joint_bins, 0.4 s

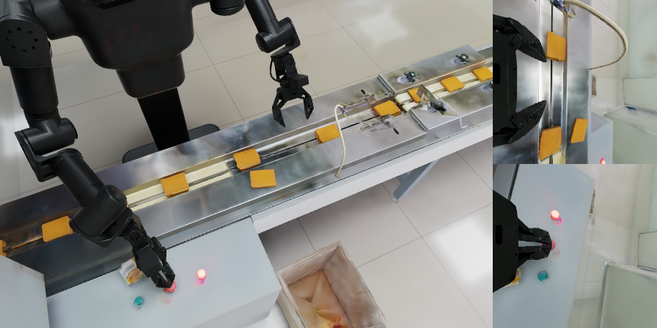R joints -10 -18 21 -92 -37 58 -21, 457 -172 41, 48 8 -87, 17 -99 0, 0. L joints 69 23 24 -111 29 7 -12, 106 449 81, 62 0 -79, 0 -100 0, 95. Camera 748 -39 1087, -48 21 -85, 40 92 0

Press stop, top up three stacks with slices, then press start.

137 125 122 88 116 153 117 132 119 132 129 141 133 125 119 255
